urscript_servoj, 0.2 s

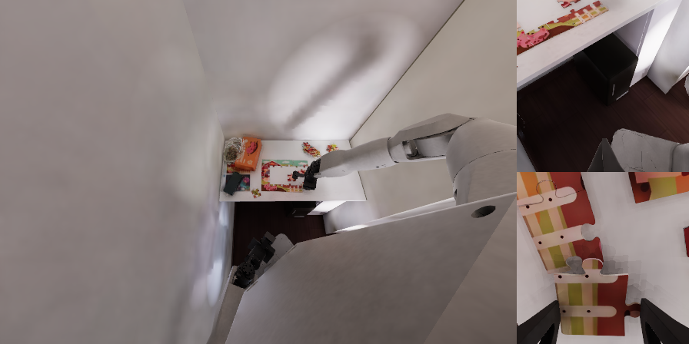R joints -24 -65 84 81 -53 -34 6, 294 -453 37, -2 2 -100, 60 -80 -2, 54. L joints -17 34 -49 -109 -7 18 21, 201 -66 181, 20 -75 -63, -97 -25 -1, 0. Torso joints -36. Base. Head -38 65. Camera 183 7 983, 34 -27 -90, -62 -79 0
servoj([-0.4137, -1.1258, 1.4635, 1.4174, -0.9245, -0.5945, 0.0984]) # right
rq_move(101) # right
servoj([-0.2949, 0.5956, -0.8549, -1.9002, -0.1146, 0.3220, 0.3701]) # left
rq_move(255) # left
set_torso([-0.036])
set_base([0.000, 0.000, 0.0000])
set_head([-0.6680, 1.1318])

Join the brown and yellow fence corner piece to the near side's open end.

servoj([-0.4244, -1.1195, 1.4931, 1.4094, -0.8543, -0.5720, 0.1254]) # right
rq_move(115) # right
set_base([0.000, 0.000, 0.0002])
set_head([-0.6679, 1.1299])
